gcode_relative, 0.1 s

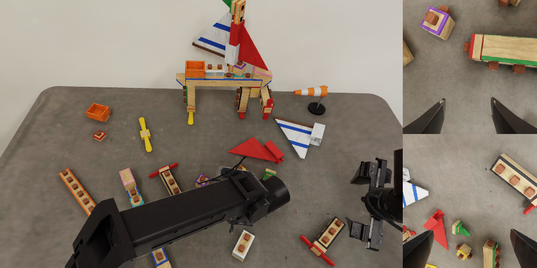R 276 -320 183, 48 3 -88, -85 25 -46, 75. L 298 -46 69, 40 18 -90, -4 -98 -21, 45. Camera 6 11 716, 65 0 -76, 2 -100 1

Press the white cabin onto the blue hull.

T1 G91 G1 X0.0 Y0.0 Z0.0 A0.0 B0.0 C0.0 S76.8
T2 G91 G1 X-6.3 Y-6.1 Z2.9 A-0.6 B2.8 C-2.8 S45.2
